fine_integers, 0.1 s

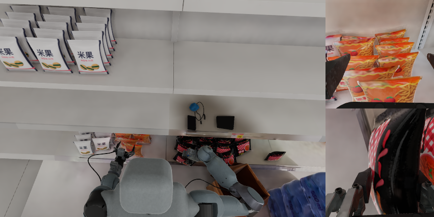R 381 -226 183, 17 32 -93, 97 -23 9, 45. L 413 199 385, 95 -17 -27, -18 -98 1, 101. Camera -82 -36 1602, 55 0 -84, 4 -100 2
38144,-22599,18317,-23015,-18487,-5020,4529,41326,19908,38496,24023,-2094,18287,10140

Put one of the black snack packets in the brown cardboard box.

38282,-22629,18602,-23032,-18475,-5026,3950,41326,19908,38496,24023,-2094,18287,10140
